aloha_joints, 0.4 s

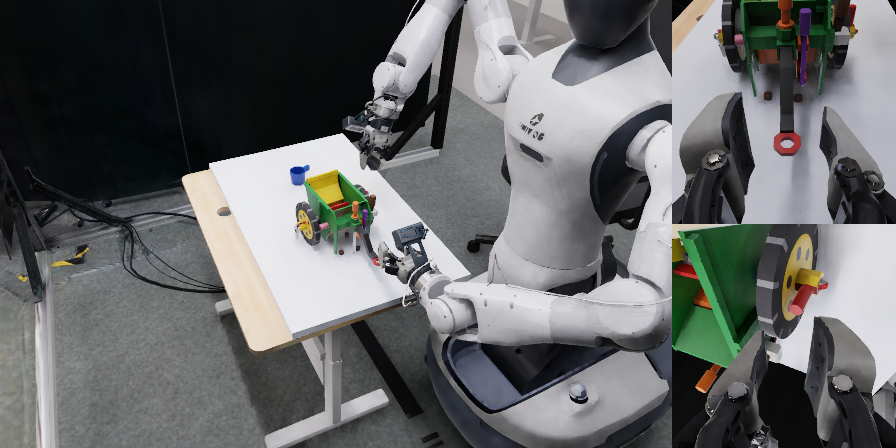R joints -84 49 43 -131 119 14 5, 283 -404 163, 39 15 -91, -92 -3 -40, 24. L joints 44 -63 -4 -79 49 -25 24, 379 -101 144, 8 -99 -7, -100 -8 -1, 42. Camera 880 695 971, -32 -71 -63, -91 41 0
[0.765, -1.102, -0.069, -1.381, 0.861, -0.437, 0.416, 0.33, -1.472, 0.850, 0.746, -2.294, 2.083, 0.239, 0.088, 0.19]

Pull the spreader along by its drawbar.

done
